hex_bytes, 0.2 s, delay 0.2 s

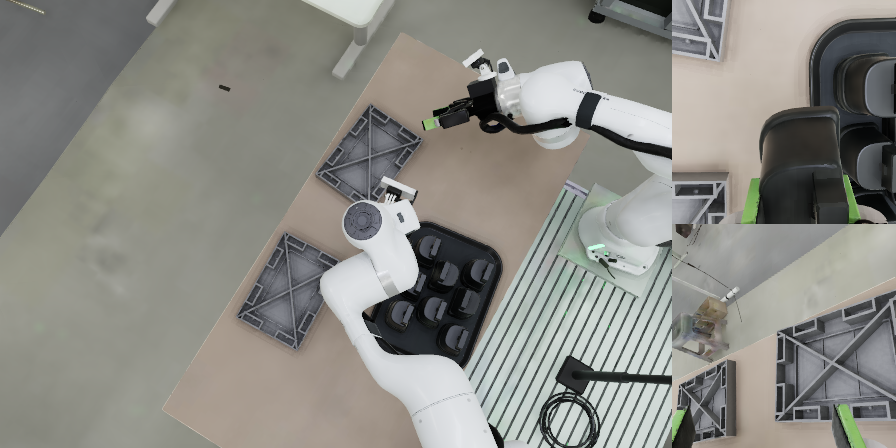R 217 1284 544, -86 50 -8, 37 73 58, 88. L 115 1336 274, 20 97 11, 92 -14 -37, 46. Camera 1528, 0 97 23, 100 0 0

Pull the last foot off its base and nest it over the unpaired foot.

8328347D66C37C186E01272A8468368B0736823F0E
